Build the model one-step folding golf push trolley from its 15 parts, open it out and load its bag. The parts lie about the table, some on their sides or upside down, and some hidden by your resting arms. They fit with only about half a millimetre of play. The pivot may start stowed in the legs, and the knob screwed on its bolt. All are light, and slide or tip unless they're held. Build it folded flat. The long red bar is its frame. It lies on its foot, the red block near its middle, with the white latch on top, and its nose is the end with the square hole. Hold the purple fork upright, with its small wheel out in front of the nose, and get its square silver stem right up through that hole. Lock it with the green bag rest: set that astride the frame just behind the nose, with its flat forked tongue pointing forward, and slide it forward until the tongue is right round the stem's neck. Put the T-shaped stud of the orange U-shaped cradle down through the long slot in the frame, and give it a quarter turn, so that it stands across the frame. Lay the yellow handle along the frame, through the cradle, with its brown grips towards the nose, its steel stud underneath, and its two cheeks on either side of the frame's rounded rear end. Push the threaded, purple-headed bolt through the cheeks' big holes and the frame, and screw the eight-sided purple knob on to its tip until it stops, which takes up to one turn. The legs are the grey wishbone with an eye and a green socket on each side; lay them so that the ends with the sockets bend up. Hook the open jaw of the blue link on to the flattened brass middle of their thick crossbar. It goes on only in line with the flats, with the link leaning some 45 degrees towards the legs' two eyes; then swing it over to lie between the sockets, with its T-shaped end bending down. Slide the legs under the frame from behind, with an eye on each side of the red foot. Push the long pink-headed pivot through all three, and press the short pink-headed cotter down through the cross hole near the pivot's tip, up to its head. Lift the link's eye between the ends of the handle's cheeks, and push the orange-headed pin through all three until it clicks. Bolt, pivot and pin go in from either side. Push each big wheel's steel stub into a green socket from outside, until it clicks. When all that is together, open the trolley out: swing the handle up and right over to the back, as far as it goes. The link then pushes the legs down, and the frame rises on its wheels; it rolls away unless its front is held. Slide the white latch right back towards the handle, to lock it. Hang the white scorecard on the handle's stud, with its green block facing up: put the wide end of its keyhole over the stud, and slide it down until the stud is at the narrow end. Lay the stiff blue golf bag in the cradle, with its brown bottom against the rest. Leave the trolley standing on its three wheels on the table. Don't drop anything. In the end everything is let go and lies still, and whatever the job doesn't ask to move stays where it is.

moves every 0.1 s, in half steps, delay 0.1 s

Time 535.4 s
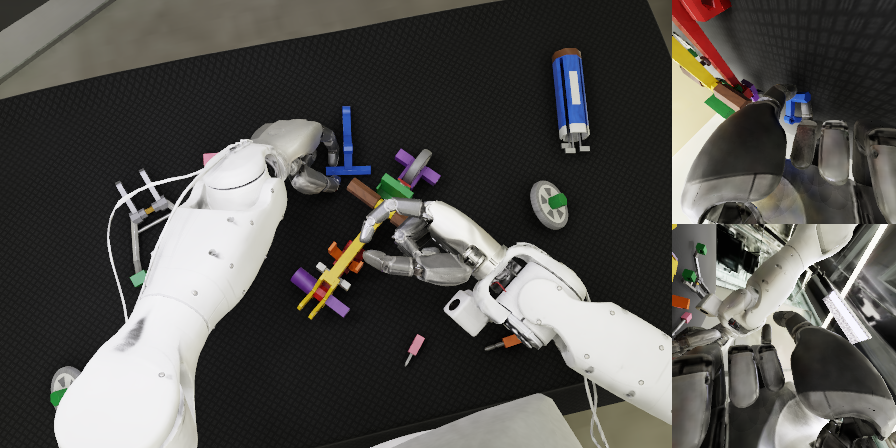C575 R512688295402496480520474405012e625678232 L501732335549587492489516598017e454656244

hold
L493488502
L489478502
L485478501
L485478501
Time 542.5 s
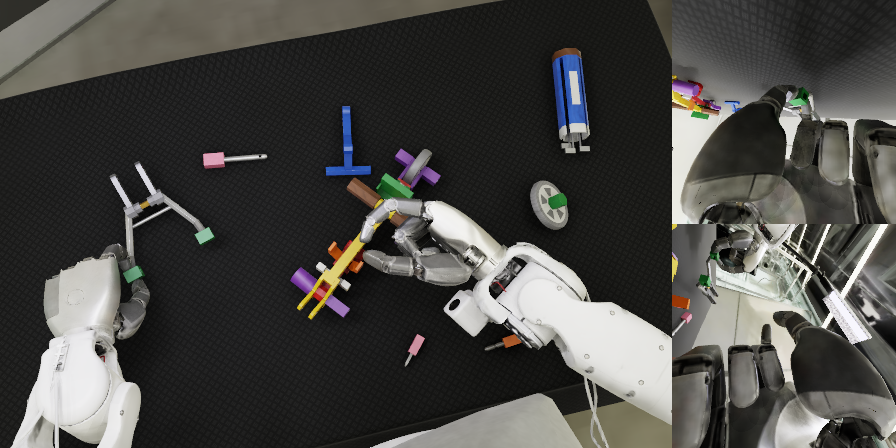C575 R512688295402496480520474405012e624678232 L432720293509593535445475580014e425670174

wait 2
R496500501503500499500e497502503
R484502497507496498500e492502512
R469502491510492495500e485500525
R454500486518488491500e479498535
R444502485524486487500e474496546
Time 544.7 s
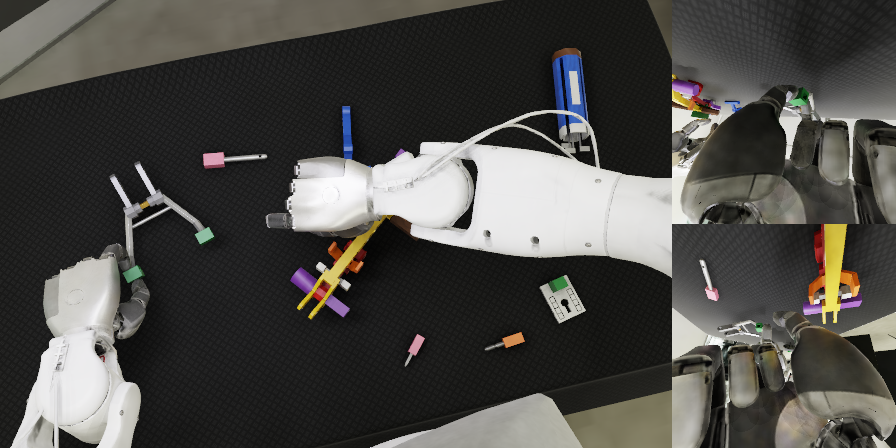C575 R493707314471593522593533485012e593630280 L432720293509593535445475580014e424670174

R561460610552486471500e483422500
R557454598545488473500e486434497
R549456580535492478500e491448495
R537464557524496485500e493462496
R521478532514498490500e497478497
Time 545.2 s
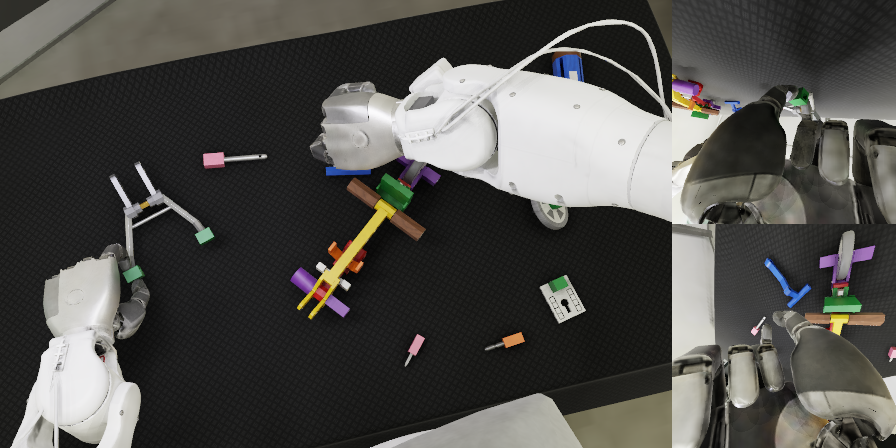C575 R507697338487584553599513502012e590614280 L432720293509593535445475580014e424670174

R506490513506498496500e498492499
hold
hold
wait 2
R499532504e490520503
R500600506e471566511
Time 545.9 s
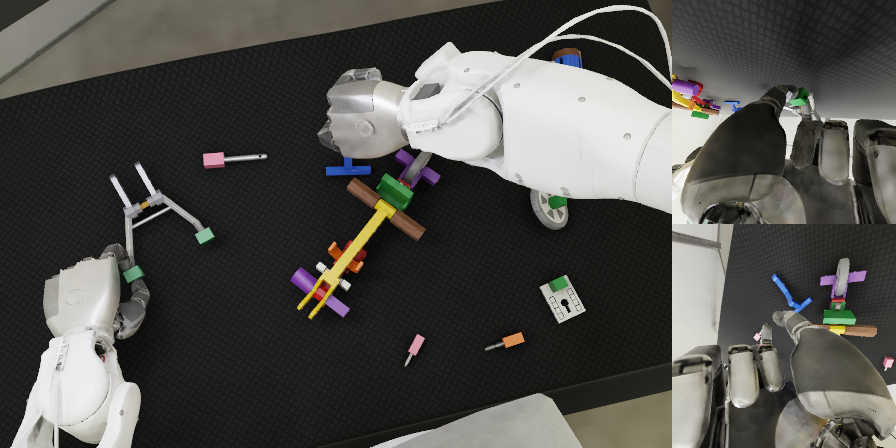C575 R508698340489582556599511504012e588615280 L432720293509593535445475580014e424670174

R501650498e459598509
R500626487e465582503
R498556489e485536499
R499510497
hold
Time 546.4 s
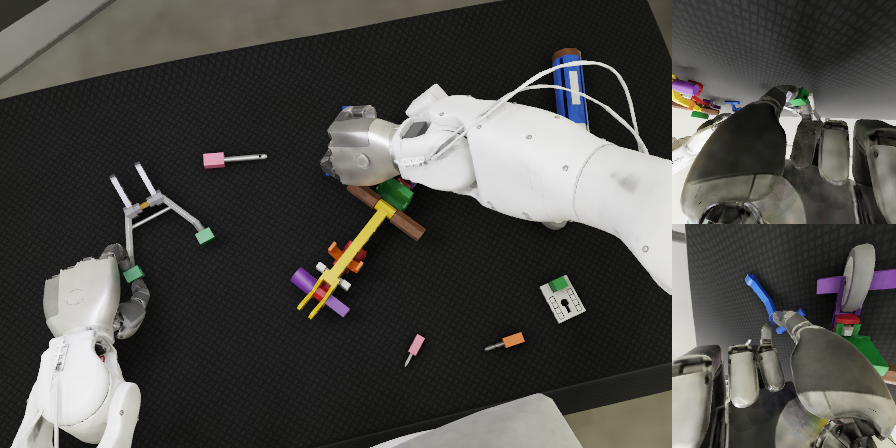C575 R508721340489582555599511504012e582629281 L432720293509593535445475580014e424670174

hold
hold
R498510506499500502511
R496520511499500502511
R497518508500500500505
R497518509e473510497
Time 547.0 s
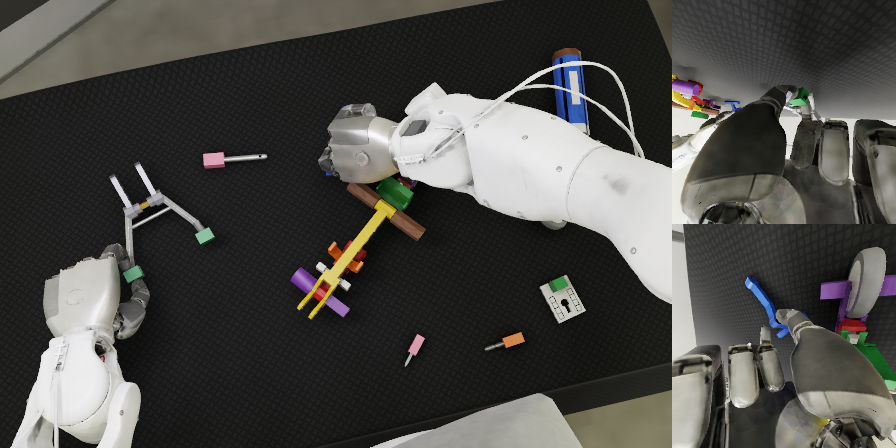C575 R508724341488582556599512504022e580631281 L432720293509593535445475580014e424670174

R495522513e470514496
R493518508
R496516505
R497514508
R497514509
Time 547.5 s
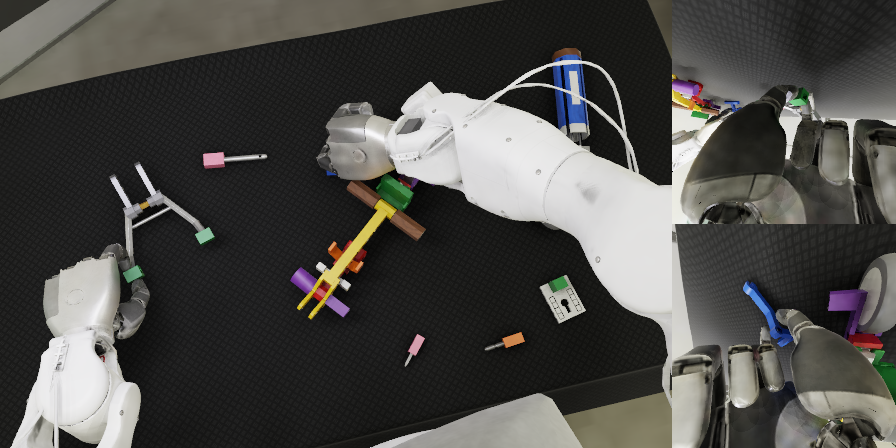C575 R507728344488582556599512504022e575636280 L432720293509593535445475580014e424670174

R497516509
R497510503
R498502499
hold
R498500499500502500477
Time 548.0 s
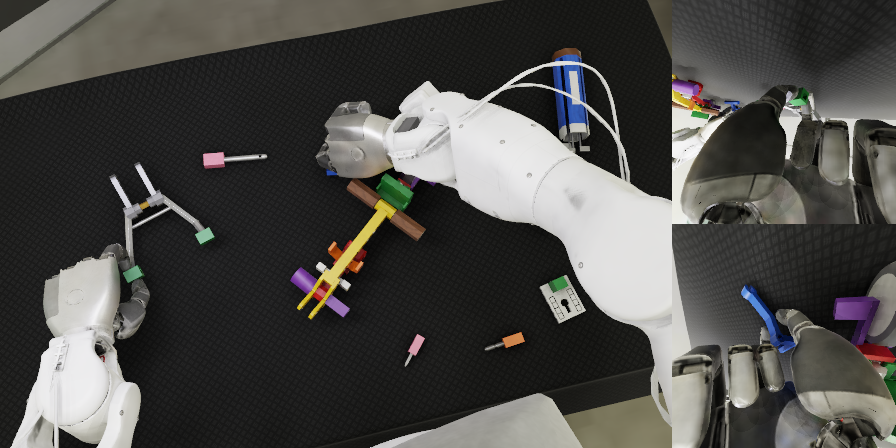C575 R507730346488582556599512504022e573639279 L432720293509593535445475580014e424670174

R498500499500502500477
R498500499499500502494
R500500500497500501494
R500500500498500499494
R500488500
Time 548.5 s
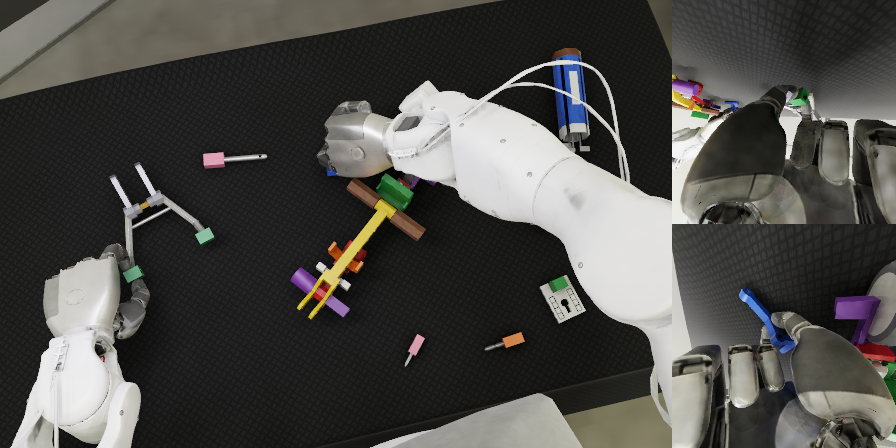C575 R507730346488583555599512503009e574638279 L432720293509593535445475580014e424670174

R500476500
R501474503
R501476503
R501474503
R501476503
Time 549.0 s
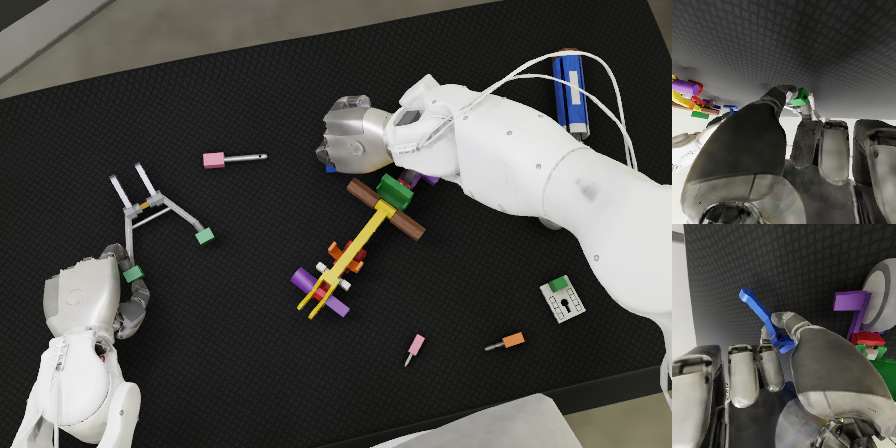C575 R507724345488583555599512504009e575634280 L432720293509593535445475580014e424670174

R501486503
R502496501
hold
hold
hold
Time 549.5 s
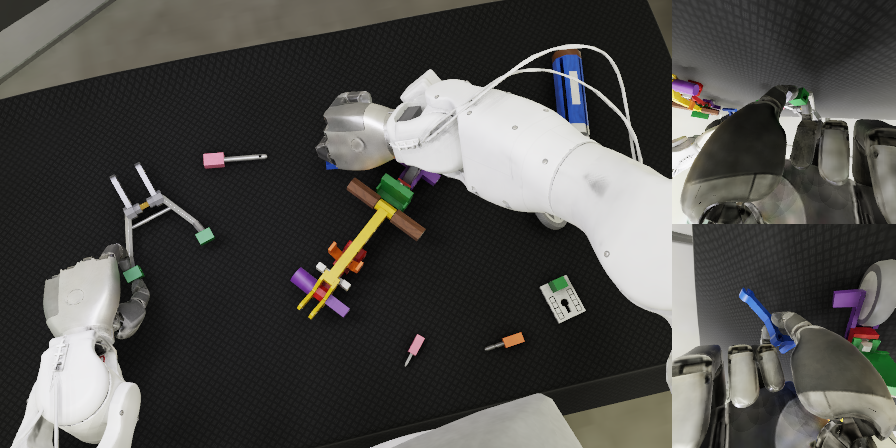C575 R507722345488583555599512504009e576632281 L432720293509593535445475580014e424670174

L505498504503504499490e500498500
L523490514510512497490e496498505
L546480526518520496490e494496511
L565474531523530493490e492494516
L579466529530538493490e491492520
L588458526534542495490e488490521
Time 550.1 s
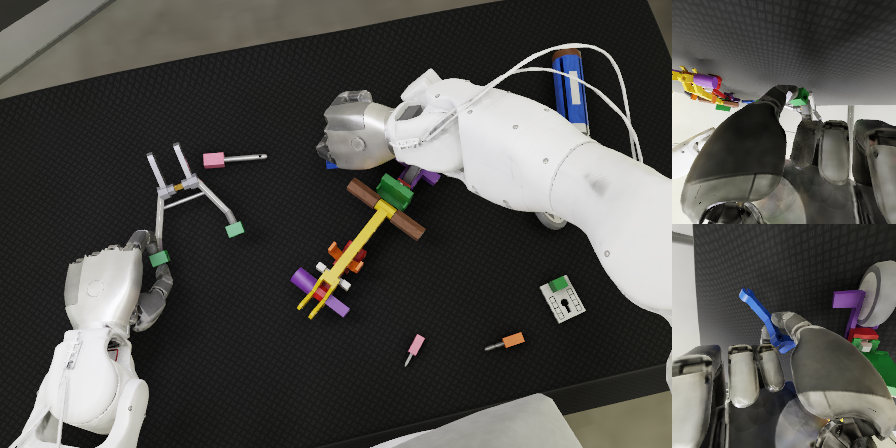C575 R507722346488583555599512503009e576632281 L446715299524584548462462585014e423669177

L592456515537548498490e487488525
L591454500539550498490e488486523
L587458486538550500490e488486523
L578464476537548504490e488486523
L566470468534544505490e489486519
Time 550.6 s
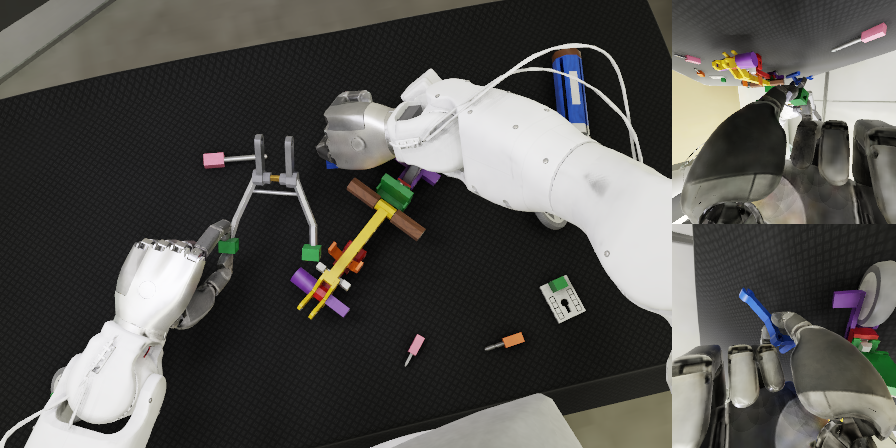C575 R507722346488583555599512503009e576632281 L470703298549565558501434575014e420665183

L553478463532538507490e490486516
L540486465525532507490e491488514
L527492471519524507490e494492511
L514496484512512502490e496496505
L504500495e499498502
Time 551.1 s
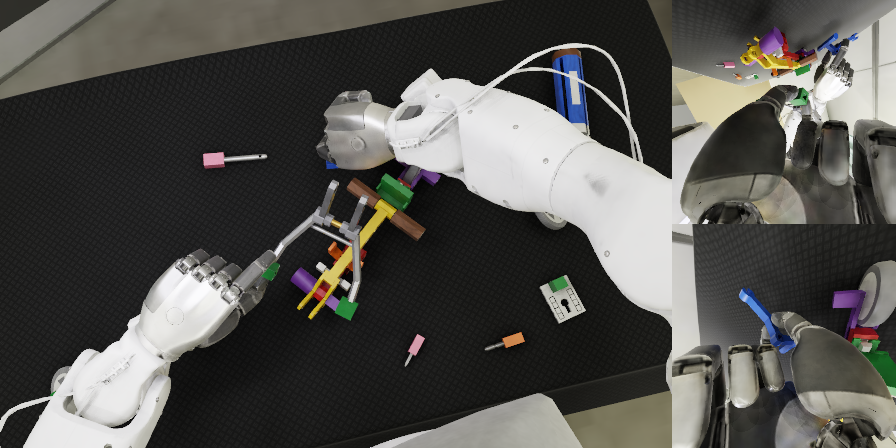C575 R507722346488583555599512503009e576632281 L480700290561556556521420556014e418663186

hold
hold
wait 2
R501492504500504500494e502496501
R500474517499512502494e508486503
R502446530496524505494e514474503
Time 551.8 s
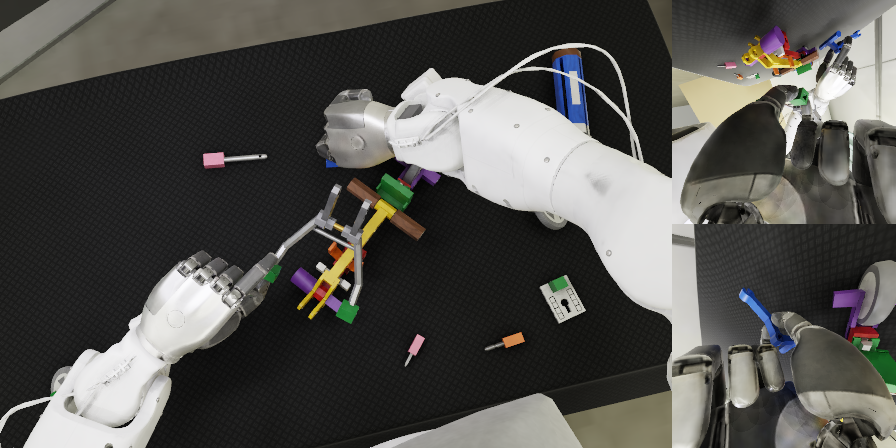C575 R507720347490583555599513499009e578629281 L480700290562555556521420556014e418663187

R505422535492532506494e522460503
R505400534489536509494e529450502
R503384522483540511494e534444499
R501370509477538511494e535440495
R499362491470532513494e537440492
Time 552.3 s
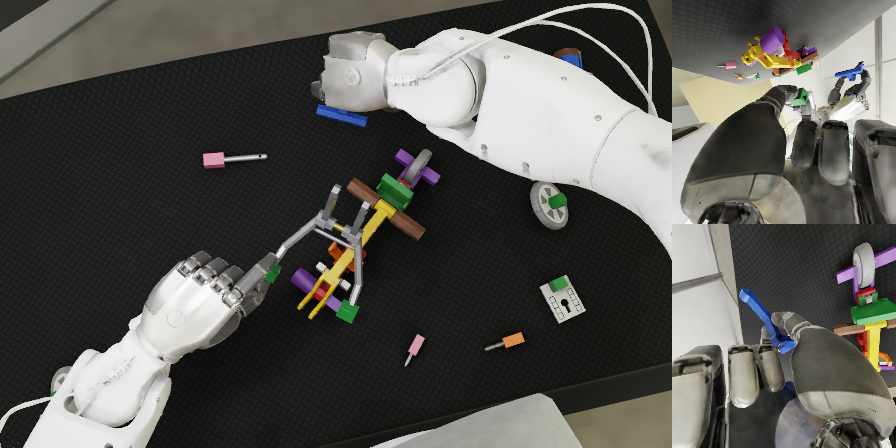C575 R507692353500590543591518463009e585618280 L480700290562555556521420556014e418663187

R493358470468526514494e540442488
R491356452468520514494e539444484
R491362440468514512494e537448483
R493376434471506511494e534456482
R495396435476500509494e529464484
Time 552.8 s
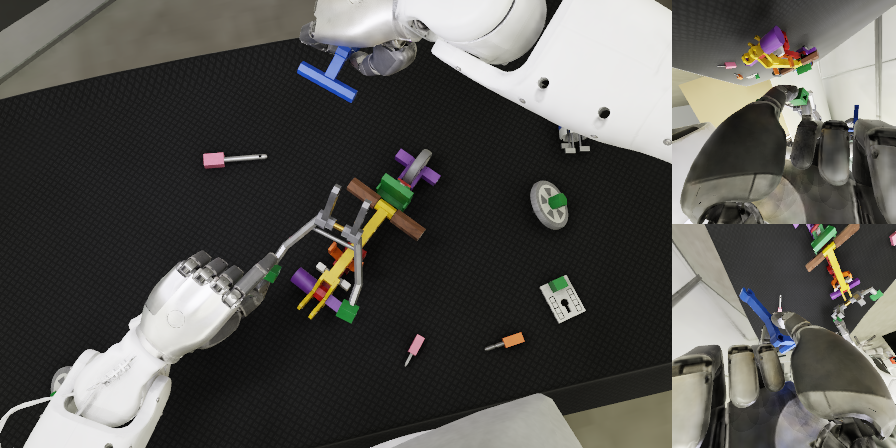C575 R505655339493599514582513444009e594604277 L480700290562555556521420556014e418663187

R497420446481500506494e522474486
R498454468490500503494e513486492
R501484490e505494498
hold
hold
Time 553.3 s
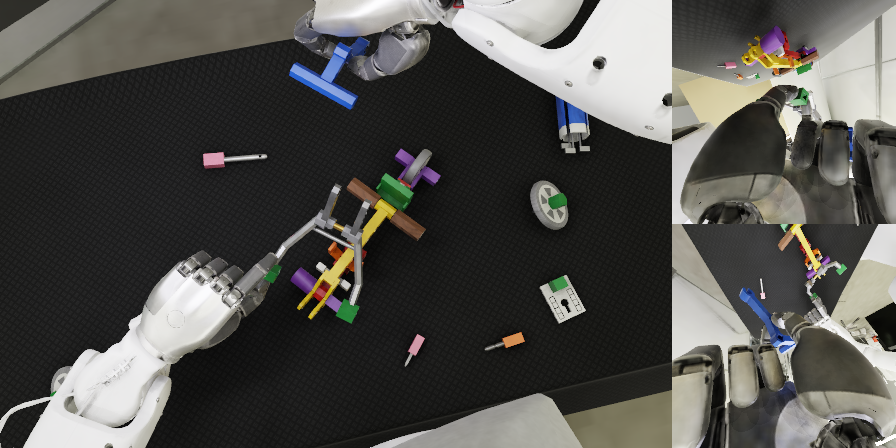C575 R505644332490599505581511443009e598601275 L480700290562555556521420556014e418663187

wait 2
R495514479486500504494e503514503
R482542430455502514494e515546512
R475560381427504521494e526580515
R484550363414502521494e534594512
R497528379422498518494e530588504
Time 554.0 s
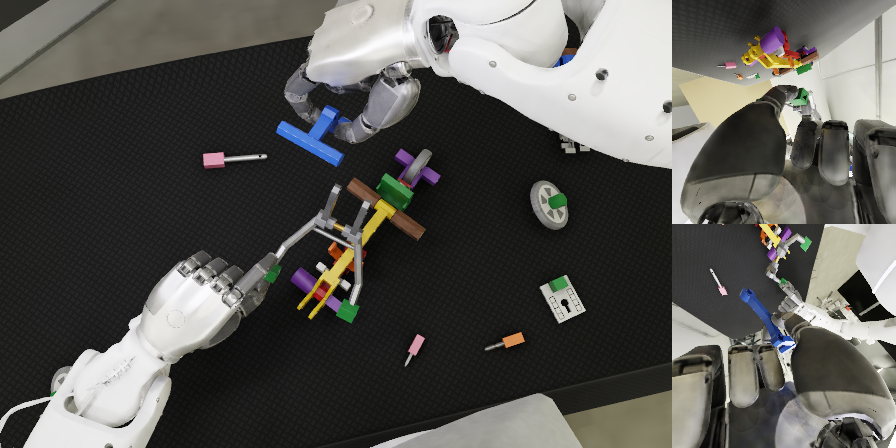C575 R500653310477588459580493441009e602611277 L480700290562555556521420556014e418663187

R505510425450498510494e522558499
R505504474482498502494e509522499
R501502496
hold
hold
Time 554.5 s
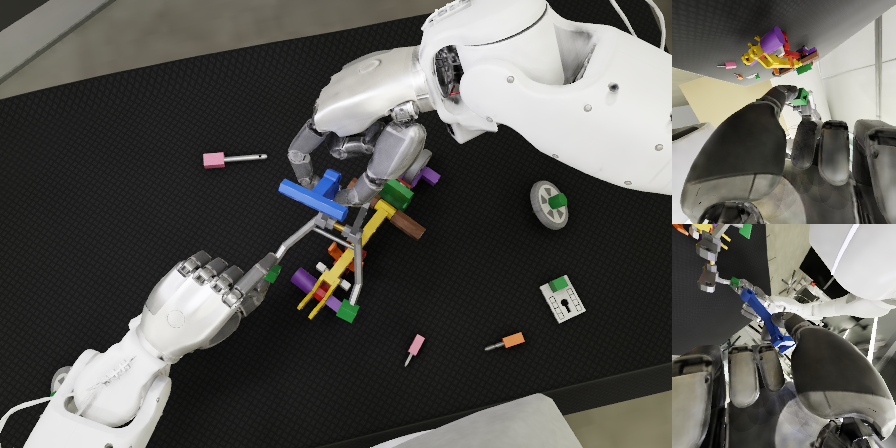C575 R501654300474576440582484444009e605622278 L480700290562555556521420556014e418663187

hold
R499528502e500512500
R499582502e497532501
R501592498e497536501
R501544496e500518500
R499508497
hold
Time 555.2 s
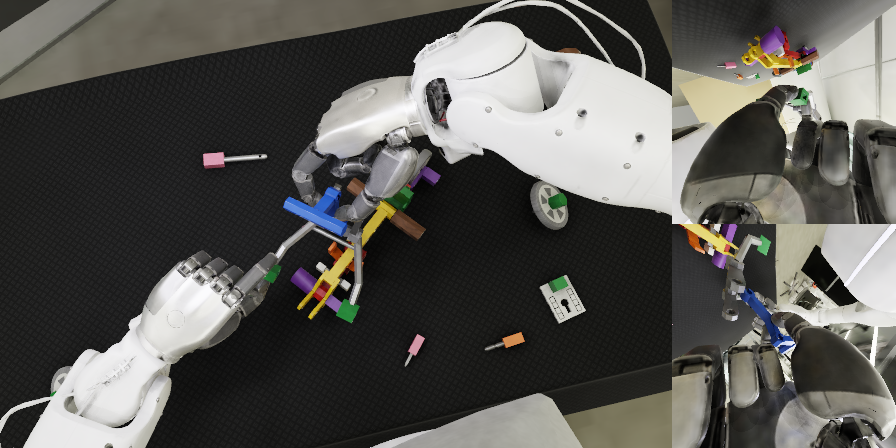C575 R501668300474576440582484445009e605627278 L480700290562555556521420556014e418663187

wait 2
R500502500499498502494
R502504501
R503506503501496503494
R503508503501494504494
R502508501
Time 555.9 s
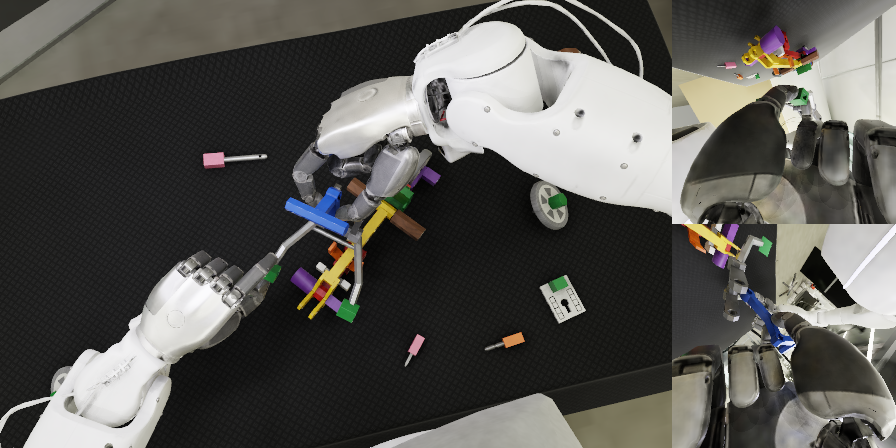C575 R501669300474576440584486447009e605627278 L480700290562555556521420556014e418663187

R500504500
R502504501501496503494
R502506501501494504494
R502508501499496504494
R502508501501496503494
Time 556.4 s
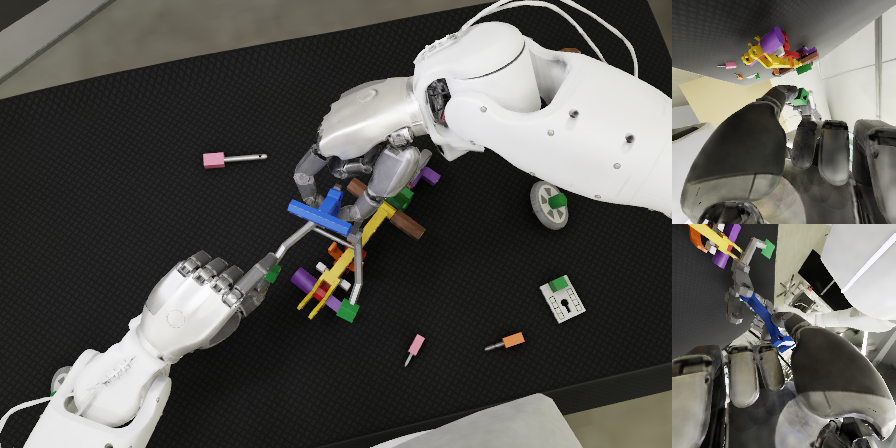C575 R501670301474575439585488449009e604629278 L480700290562555556521420556014e418663187

R502506501501494503494
Re498514499
Re501514498
hold
hold
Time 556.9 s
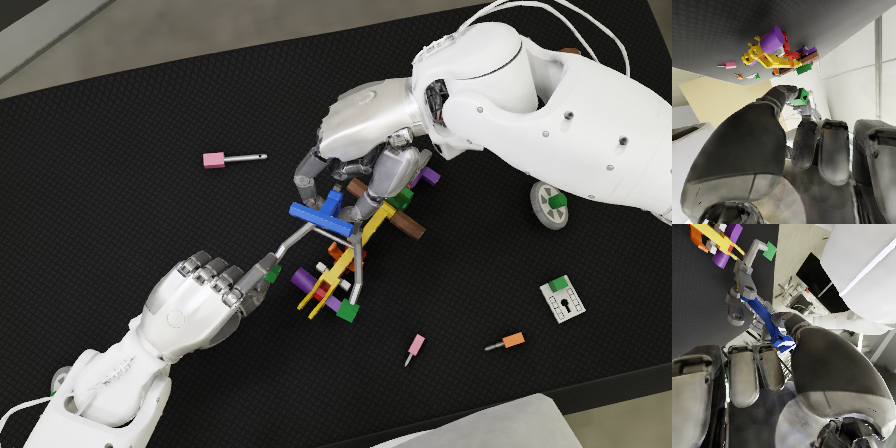C575 R501671300475575439587490451009e603631278 L480700290562555556521420556014e418663187

hold
hold
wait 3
R502504501499502502494
R502506501499502504494
R500504500496502505494
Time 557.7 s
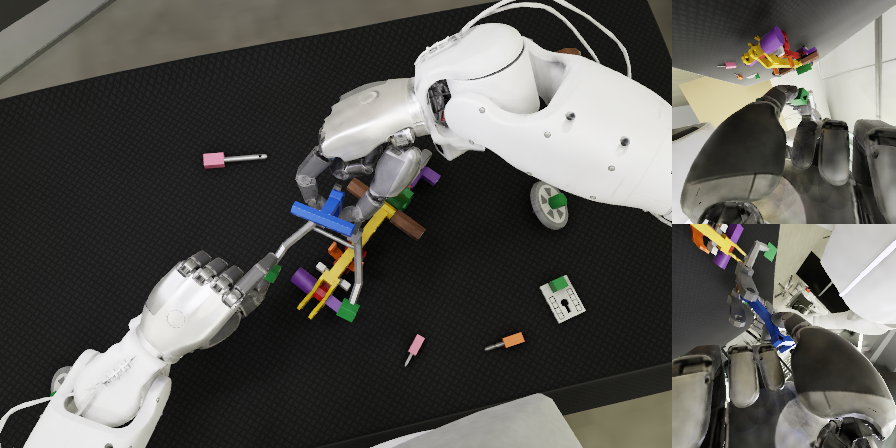C575 R502672301473574439587490451009e604631278 L480700290562555556521420556014e418663187

R500504500496502505494
R499502502
R497500501
R498500499501500503494
R501500498502500505494
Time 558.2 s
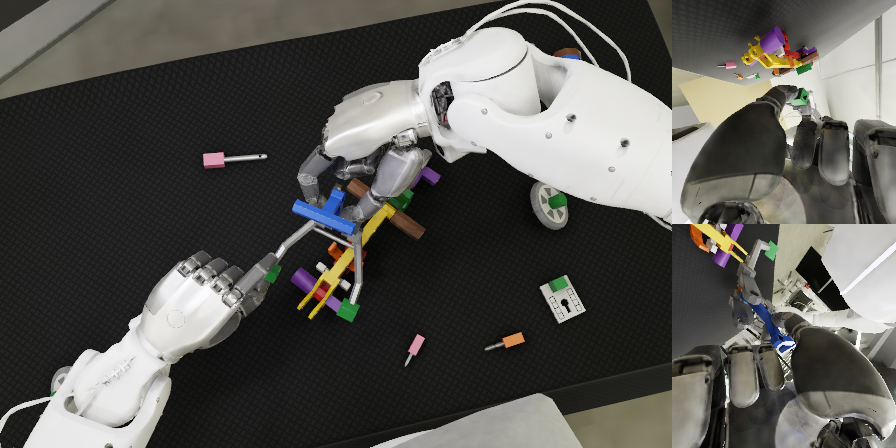C575 R502673301471573438586492450009e605633277 L480700290562555556521420556014e418663187

R503500497504502508494e513516494
R503500497504502508494e515518493
R505502498502502507494
R503502497504502508494
R503502499504500508494
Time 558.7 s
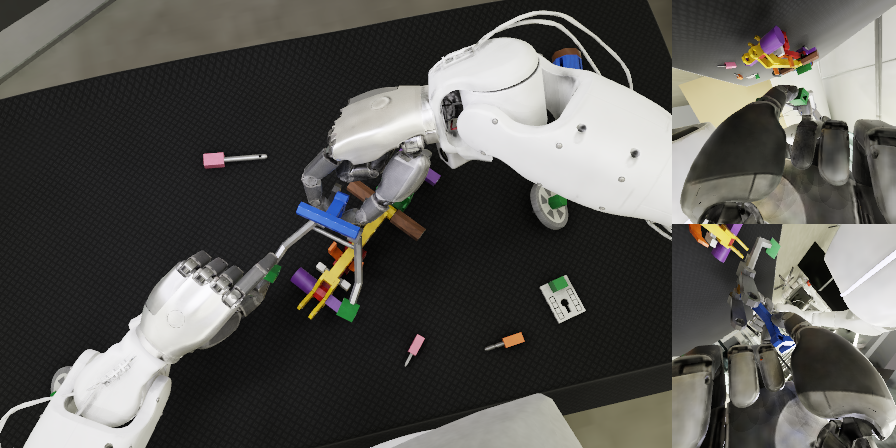C575 R503673300465573441586499449009e608635276 L480700290562555556521420556014e418663187

R504500499504500508494
R505500498504502508494
R505502498504502508494
hold
R501502498
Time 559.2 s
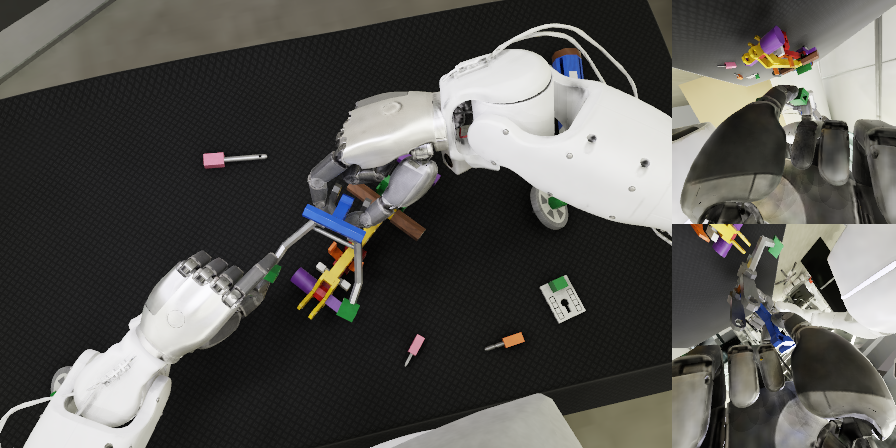C575 R504673300461572443585505448009e610636275 L480700290562555556521420556014e418663187

R500502500
R501502503
R501502503497500501494
R501502503495500502494e497518497
R501502503492500504494e497520497
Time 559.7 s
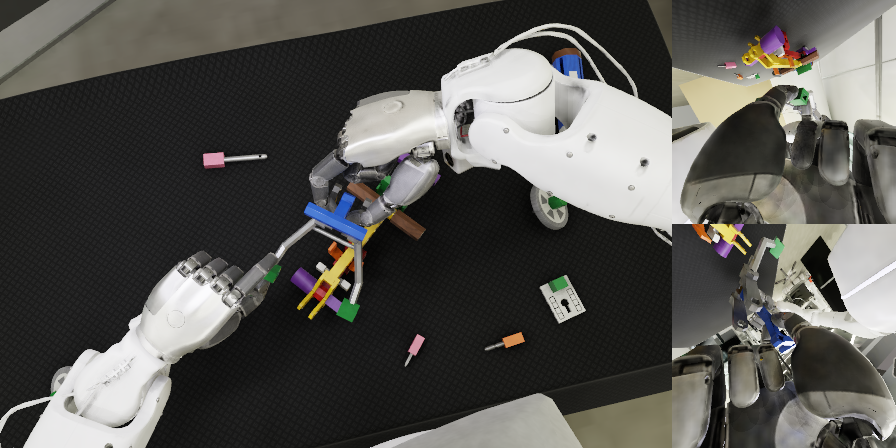C575 R504673301460571441585505448009e610637275 L480700290562555556521420556014e418663187

R503502503492500506494
R501500503492498506494
R501500503492498504494
R501500503492500504494
R501500503492500506494
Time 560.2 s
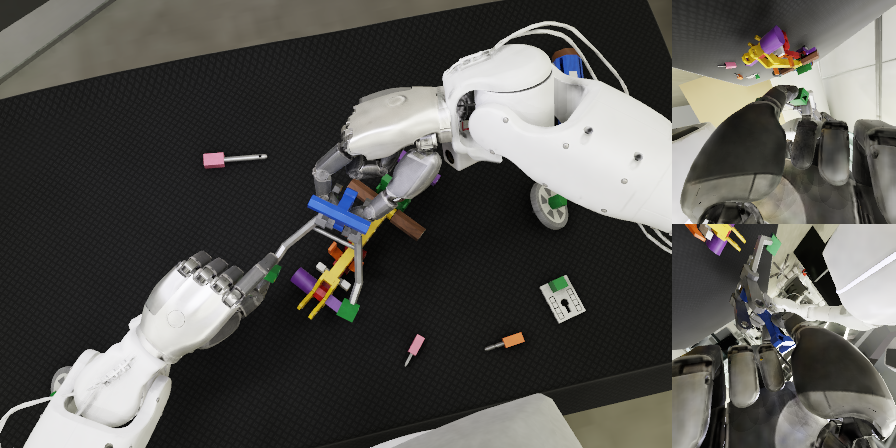C575 R505674302458565436585504448009e608640275 L480700290562555556521420556014e418663187

R501502503494500506494
R501502503494500504494
R501500503492498504494
R501500503492498506494
R501500503492500506494e495522496
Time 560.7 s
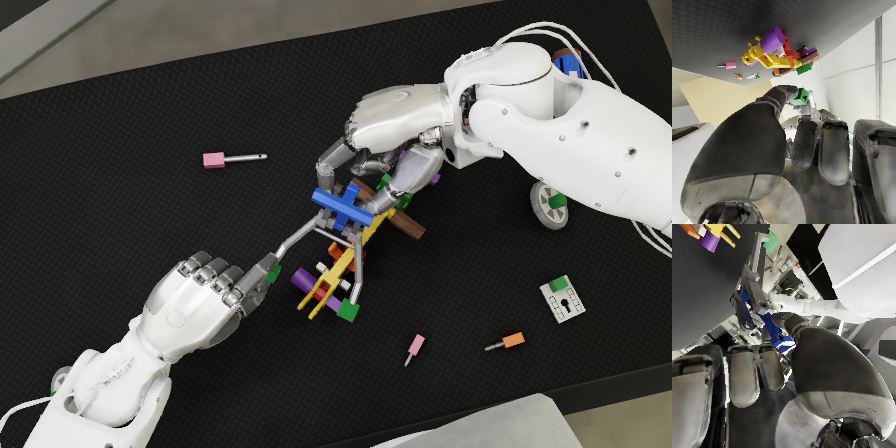C575 R505674303456558431586503448009e607643274 L480700290562555556521420556014e418663187

R501500503492500504494e496528492
R502502501492500504494
R501502503494500504494
R502504501e491552482
R501506498e492540487
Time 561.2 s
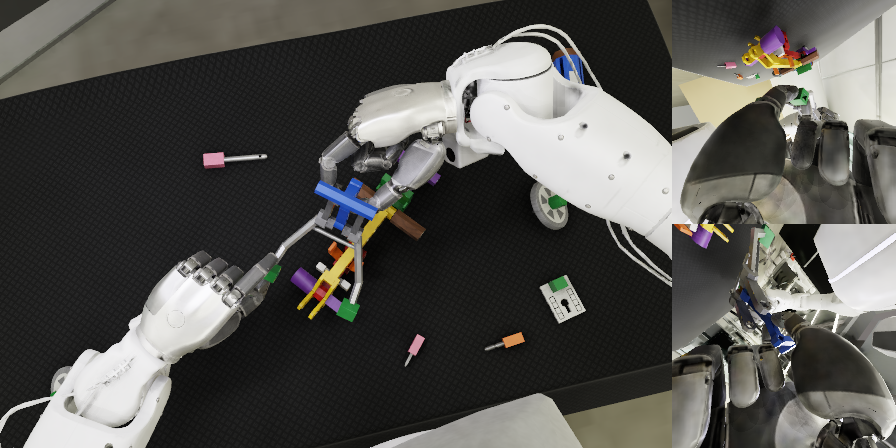C575 R506674304455553428585503448009e605650273 L480700290562555556521420556014e418663187

R499506497
R499506497
hold
hold
hold
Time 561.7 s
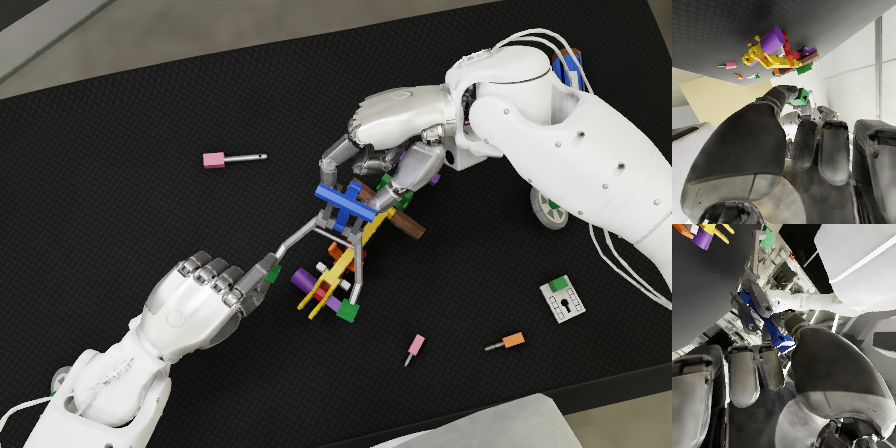C575 R505675304454553428585503448009e604654271 L480700290562555556521420556013e418663187

hold
R501502498
R501506498
R500508500502500501494
R500508500
R500506500
R500508500
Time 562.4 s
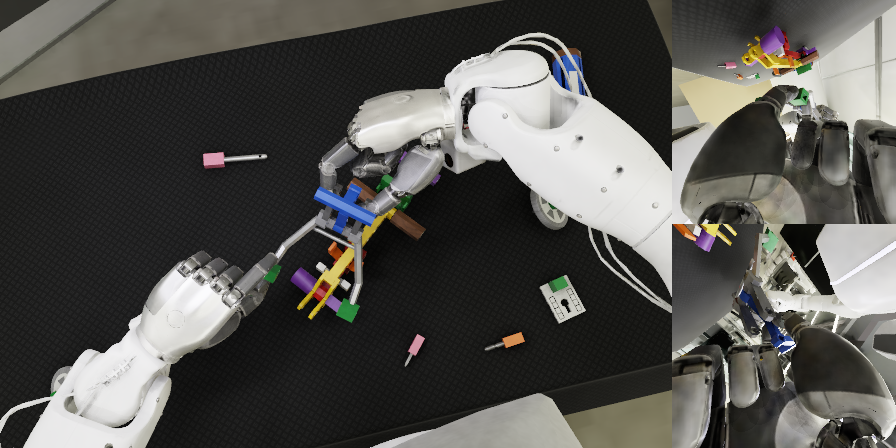C575 R505676303454553429585503447009e605655271 L480700290562555556521420556013e418662187

R500506500
hold
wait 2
R499500496513500494494 L499488496485500507490
R497500490523502489494 L497478490472498514490
R498498495515502494494 L494484494484498509490
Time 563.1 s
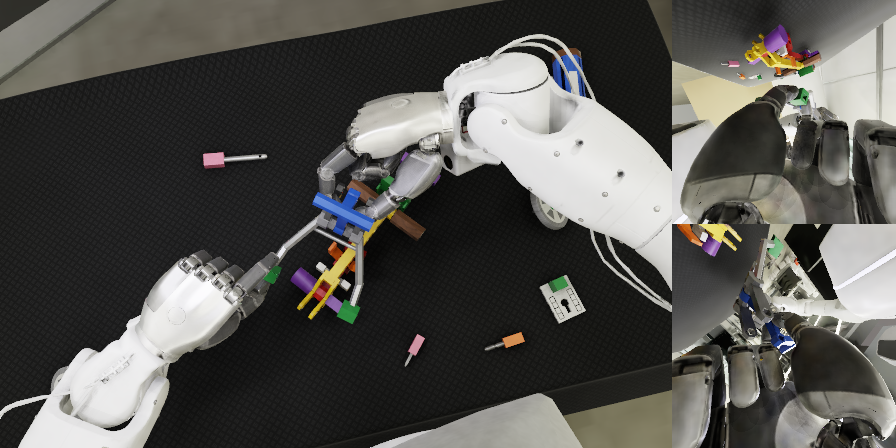C575 R505677302456561434585504447009e606654270 L480698289558564550525428564013e416659186

R498498495513500494494 L496484494484500509490
R494500492521502488494 L498476493472498514490
R498498495515502493494 L497482497482498511490
R498498495515502494494 L499484497482498509490
R494500492520502490494 L501476496475498512490
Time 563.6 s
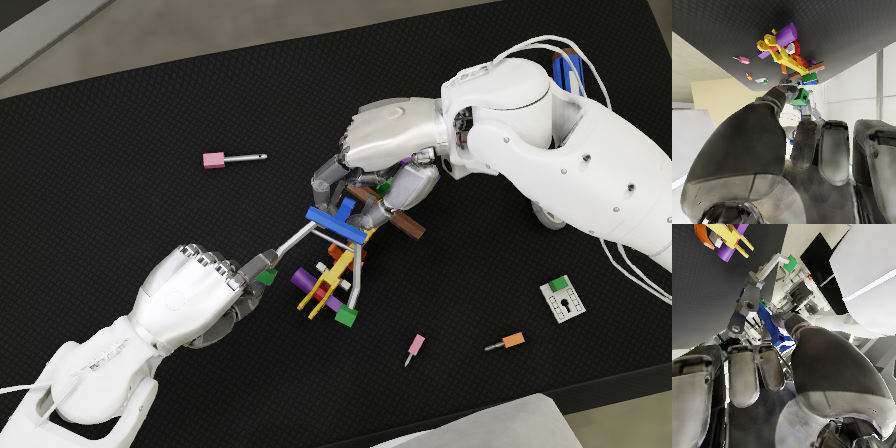C575 R504677300460573444585506447009e609652270 L480693287551577537530443577013e412652186

R498498495513500494494 L499482497484500509490
R498500495515502493494 L500482500482498511490
R495502490521502488494 L503476499472498514490
R496498494513500494494 L500482500482500509490
R498500495515502494494 L501484503482498509490
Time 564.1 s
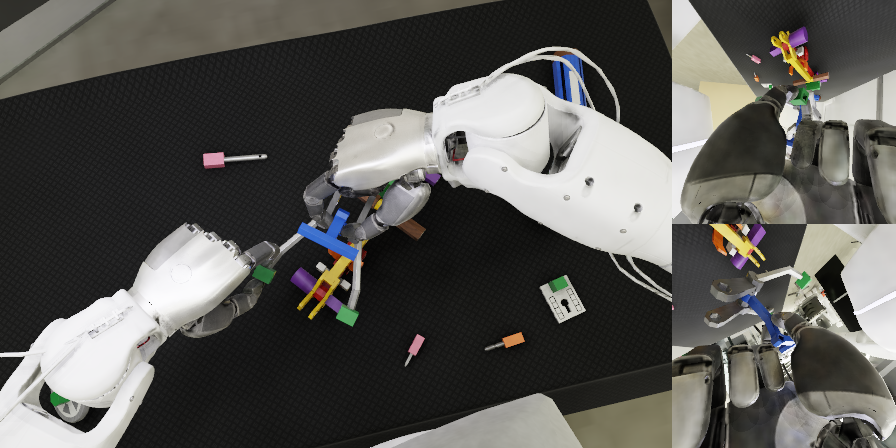C575 R503677298466583456585507447009e611650270 L480688287542588522534462586013e411649189

R496502492522502491494 L504478501474498514490
R498500495515500493494e505484504 L501482503484500509490
R498500495513502494494e505484504 L503484503485500507490
R496500492515502493494 L505482504477498511490
R498500495515502493494 L504482506482498511490
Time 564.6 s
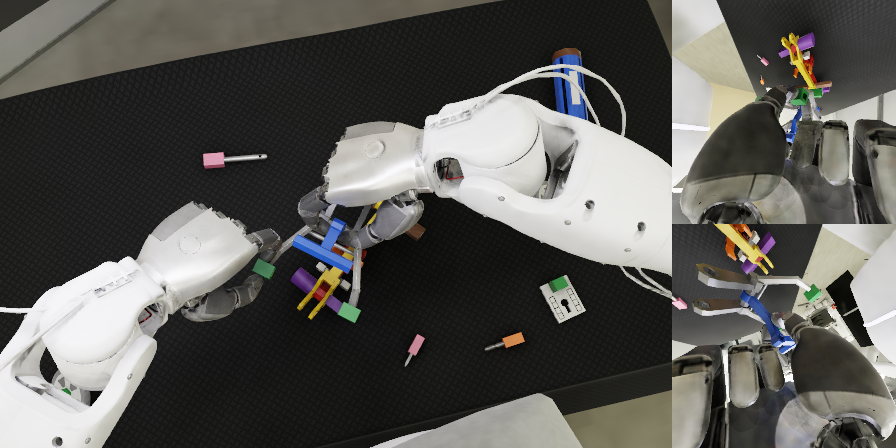C575 R502678296472591470585509448009e612647271 L481683288533594504535484592013e412649196

R498502495515502493494 L504484506484498509490
R498502495513500492494 L504484506482498509490
R497502497513500494494 L504486506482500509490
R497502497512502496494 L502488505487500508490
R497502497510502495494 L503490503487498506490
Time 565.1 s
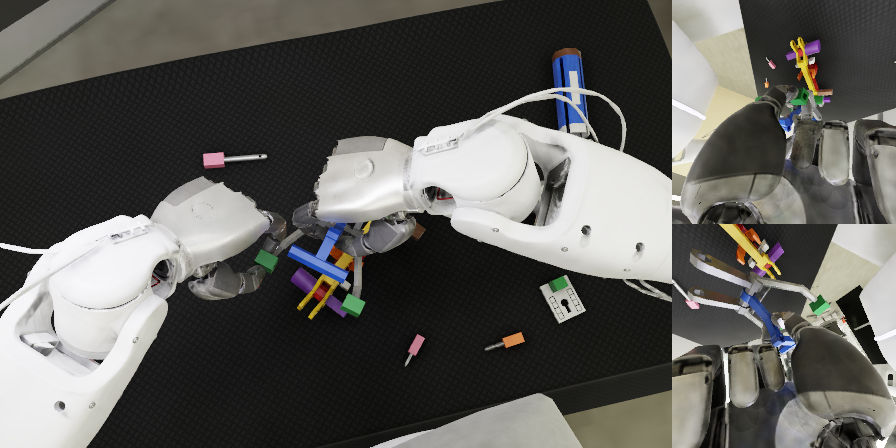C575 R501679294477596483585510448009e612646271 L482679289525596490535501594013e414649205

R498502495508500494494 L503492503487498506490e504482527
R499500497508500496494 L504492506490500505490e502478526
R499500497508500496494 L502490505492500506490
R499502497508502496494 L503492503492500506490
R497500497507502498494 L501494503492500504490
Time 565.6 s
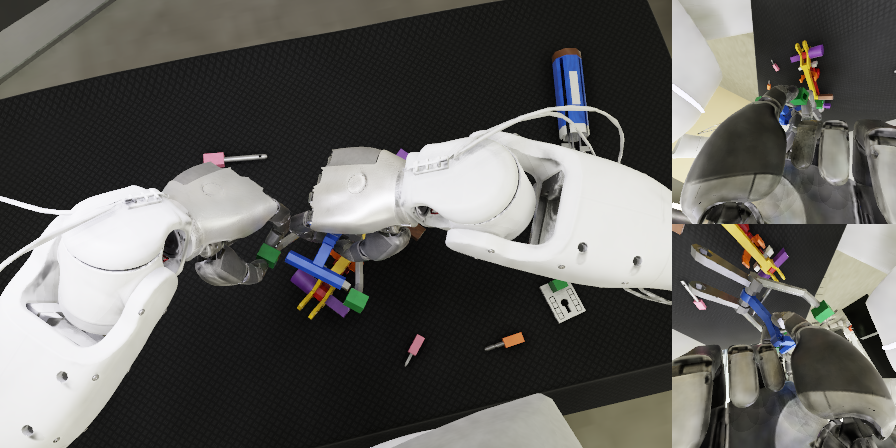C575 R500680294481598490585511448009e611646272 L483676290521596480533512593013e415646212

L501496503492500504490e497474514
R499502497505500498494 L501496503492500504490e497468516
R498500499508500496494 L501494504494498504490
R499500497505500498494 L503496503494498504490
R499500497505500498494 L501496503492500504490
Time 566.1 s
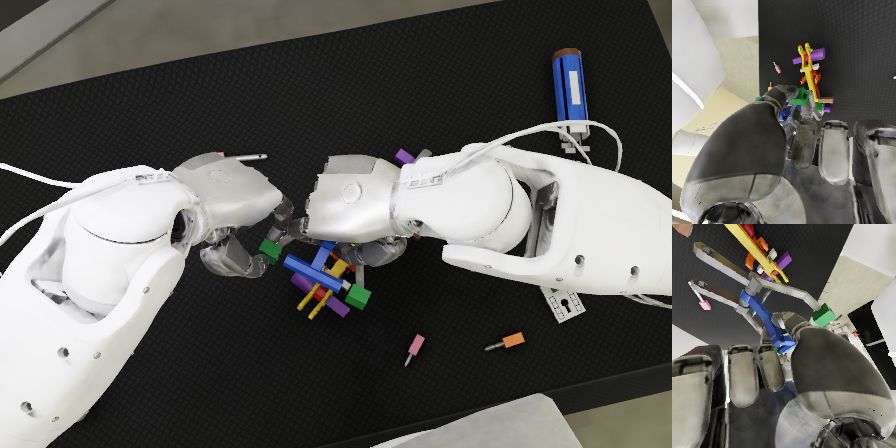C575 R500680293484599495585512448009e611645272 L483675291518595474532519593013e416642216

R499502497505500498494 L501496503492500504490e499468516
R499502497505500498494 L503496503492500504490e497460516
R498500499505500498494 L501492504494500504490
R499500497505500498494 L501494503492500504490
R497500497507500498494 L501496503492500504490
